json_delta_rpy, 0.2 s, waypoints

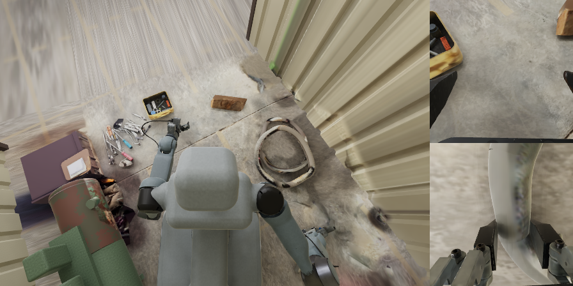R -195 -598 25, -1 -15 -99, -87 -48 8, 32. L 536 220 215, 79 -11 -60, -15 -99 -2, 101. Camera -47 -21 1514, 31 1 -95, 2 -100 0

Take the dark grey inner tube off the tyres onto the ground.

{"right": {"position": {"x": -0.5, "y": -1.8, "z": 0.0}, "rotation": {"roll": 0.0, "pitch": 0.2, "yaw": 0.0}, "grip": 0.59}}
